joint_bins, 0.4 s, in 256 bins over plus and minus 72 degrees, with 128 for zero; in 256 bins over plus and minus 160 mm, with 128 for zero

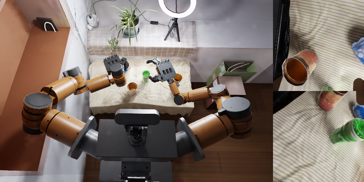R joints 142 -68 -13 72 -60 -81 -28, 505 -109 190, 13 57 -81, -99 16 -5, 99, tips -93 -62 158, -139 -166 150, -115 -188 147, -37 -90 43, -19 -109 34. L joints -145 -93 -40 59 29 -90 88, 576 136 129, -7 -38 -92, 48 80 -37, 105, tips -94 61 159, -143 172 148, -118 192 145, -37 90 42, -19 109 34. Camera -221 3 1391, 42 0 -91, 1 -100 1

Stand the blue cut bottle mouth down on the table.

128 128 128 128 128 128 128 169 128 128 128 128 128 128 128 128 128 128 128 128 128 128 128 133 120 125 105 138 144 115 175 128 128 128 128 128 128 128 128 128 128 128 128 128 128 128
